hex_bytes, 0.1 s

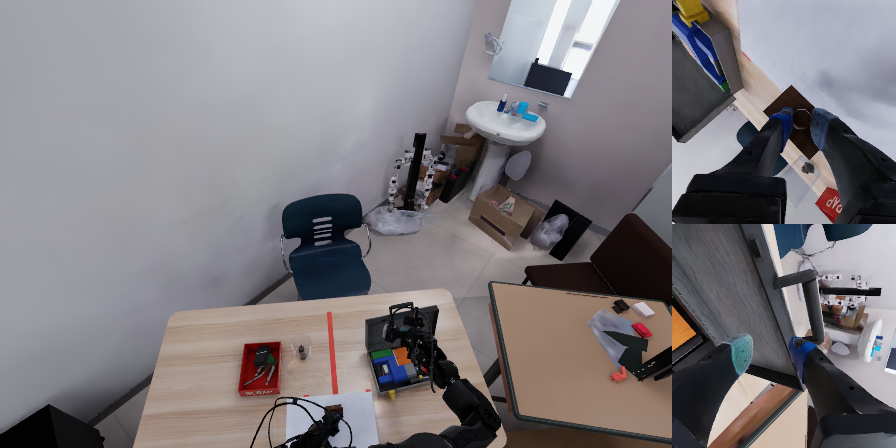R 225 1051 562, -12 65 76, 15 -74 66, 30. L -15 1209 313, 44 69 58, -68 67 -29, 15. Camera 1256, -1 71 70, 100 1 0

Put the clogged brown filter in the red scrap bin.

7FD8998207BD82971AB1475382779A7F383D82EFFF
